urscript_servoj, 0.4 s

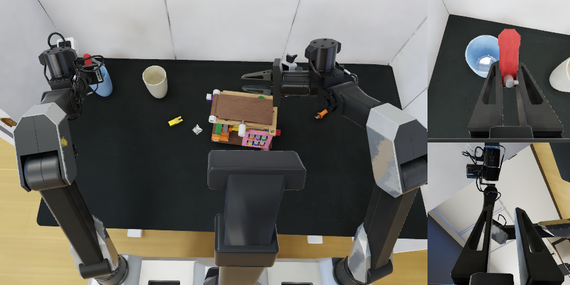R joints 23 109 -88 -2 55 93, 406 -32 318, 14 97 -21, -54 -10 -84, 24. L joints 12 107 -76 -7 -7 -3, 517 414 226, 81 8 -58, 14 -99 7, 16. Camera -30 40 968, 39 1 -92, 1 -100 -1
servoj([0.3929, 1.8999, -1.5302, -0.0274, 0.9560, 1.6228]) # right
rq_move(189) # right
servoj([0.2114, 1.8736, -1.3316, -0.1167, -0.1150, -0.0537]) # left
rq_move(212) # left

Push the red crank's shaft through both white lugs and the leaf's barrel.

servoj([0.5413, 1.8145, -1.6894, 0.1682, 0.8459, 1.1505]) # right
rq_move(191) # right
servoj([0.0765, 1.7510, -1.1206, -0.2464, -0.3449, -0.1995]) # left
rq_move(255) # left
